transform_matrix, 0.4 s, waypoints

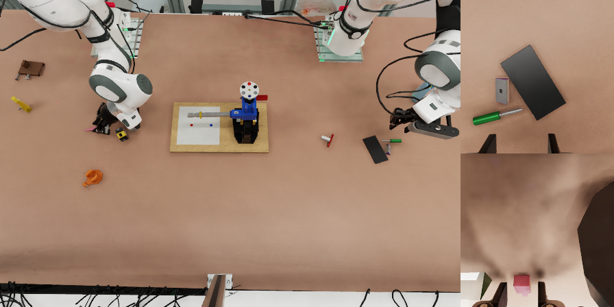R 424 -519 19, 15 -75 -65, 98 19 1, 31. L 463 623 133, 0 -1 -100, -25 -97 1, 50. Camera 840 27 936, -32 0 -95, -1 100 0
right matrix: -0.112 0.982 0.151 0.424 0.636 0.188 -0.749 -0.519 -0.764 0.012 -0.646 0.019; gripper: 0.031
left matrix: 0.969 -0.246 0.004 0.463 -0.246 -0.969 -0.009 0.623 0.006 0.008 -1.000 0.133; gripper: 0.050

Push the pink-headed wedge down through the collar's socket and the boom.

right matrix: -0.117 0.981 0.157 0.423 0.635 0.195 -0.748 -0.519 -0.764 0.013 -0.645 0.021; gripper: 0.000
left matrix: 0.969 -0.245 0.004 0.463 -0.245 -0.969 -0.009 0.623 0.006 0.008 -1.000 0.133
